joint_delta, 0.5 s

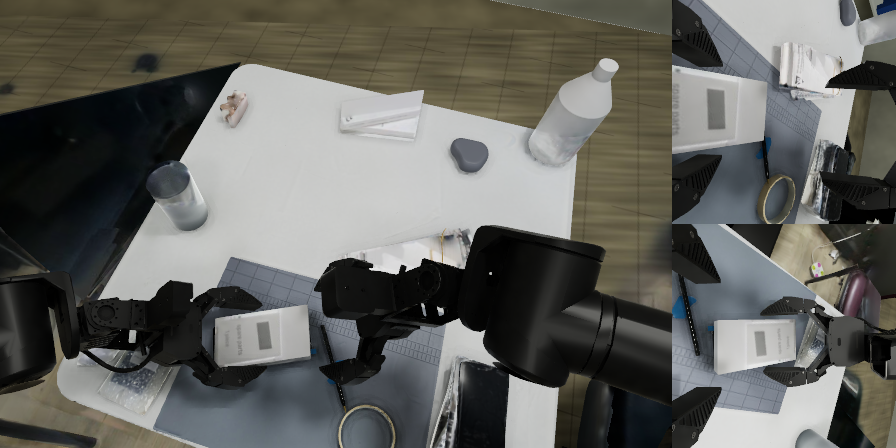R joints -90 -38 101 -118 -54 34 36, 316 83 114, -21 56 -80, 92 38 3, 108. L joints -96 96 -137 -129 45 4 -16, 297 171 41, 34 -70 -63, -90 -44 0, 96. Camera 172 10 759, 44 14 -89, 30 -95 0

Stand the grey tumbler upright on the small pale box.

L498545520485487515462511
